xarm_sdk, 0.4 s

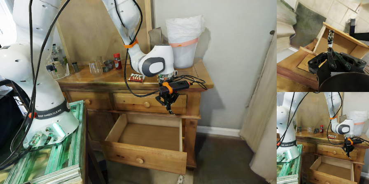R 539 -31 -104, 4 -5 -100, -99 13 -4, 9. Camera 224 -584 354, 24 85 -47, 94 -32 -11
arm.set_servo_cartesian([539.3, -30.8, -103.9, -177.5, -2.4, -97.8])
arm.set_gripper_position(88)

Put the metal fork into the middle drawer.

arm.set_servo_cartesian([525.0, -18.6, -172.6, -178.3, 0.4, -105.4])
arm.set_gripper_position(0)
